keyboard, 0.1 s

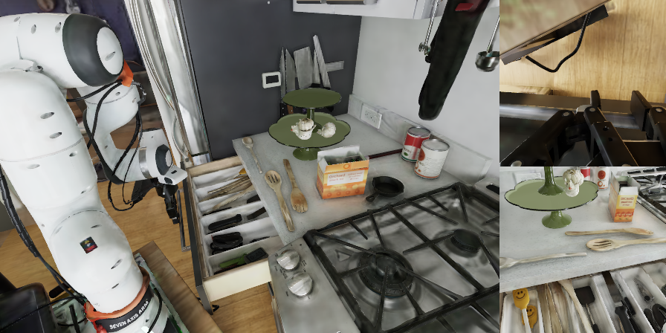R -351 667 686, 0 99 -15, -29 14 95, 36. Camera 584, -6 56 83, 99 11 0

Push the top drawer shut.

> d7 f1 w2 l1 x1
